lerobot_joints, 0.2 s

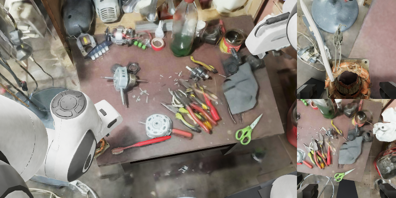R joints 0 -38 0 -158 0 119 45, 329 -311 305, -1 -1 -100, 0 -100 1, 78. L joints -6 11 -12 -160 16 170 -10, 343 174 53, 0 1 -100, 37 -93 -1, 78. Camera 91 100 819, 39 -14 -91, -35 -94 0
{"right_j1.pos": -0.5, "right_j2.pos": -38.4, "right_j3.pos": 0.5, "right_j4.pos": -158.0, "right_j5.pos": -0.2, "right_j6.pos": 119.1, "right_j7.pos": 45.2, "right_grip.pos": 100, "left_j1.pos": -6.2, "left_j2.pos": 11.2, "left_j3.pos": -11.6, "left_j4.pos": -159.8, "left_j5.pos": 15.9, "left_j6.pos": 170.1, "left_j7.pos": -10.2, "left_grip.pos": 100}

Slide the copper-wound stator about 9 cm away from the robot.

{"right_j1.pos": -0.5, "right_j2.pos": -38.4, "right_j3.pos": 0.5, "right_j4.pos": -158.0, "right_j5.pos": -0.2, "right_j6.pos": 119.1, "right_j7.pos": 45.2, "right_grip.pos": 100, "left_j1.pos": -8.0, "left_j2.pos": 13.6, "left_j3.pos": -9.0, "left_j4.pos": -159.3, "left_j5.pos": 18.3, "left_j6.pos": 172.2, "left_j7.pos": -11.9, "left_grip.pos": 100}
